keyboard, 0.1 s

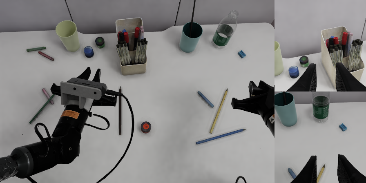R 311 608 273, 1 53 85, 100 -2 1, 20. L -114 605 306, 21 25 95, 98 -1 -21, 21. Camera 838, 0 92 39, 100 0 0

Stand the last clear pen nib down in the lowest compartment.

L> a1 s1
